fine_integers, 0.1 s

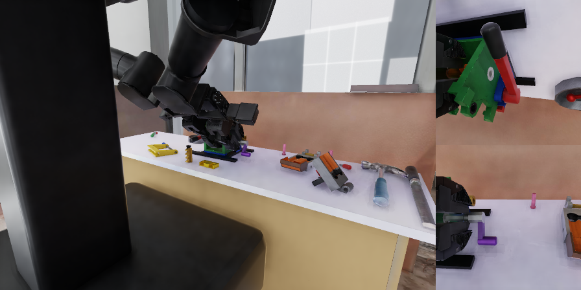R 279 -95 56, 80 1 -60, -60 -2 -80, 13. L 277 -31 56, 75 -24 -61, 64 3 77, 16. Camera -368 -459 231, 80 55 -25, 57 -82 0
27871,-9530,5620,-16937,16472,-8321,1275,27671,-3148,5588,16845,15533,5594,1572

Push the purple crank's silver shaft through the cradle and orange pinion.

27832,-8947,5615,-16950,16410,-8292,0,27654,-3159,5571,16845,15553,5601,0
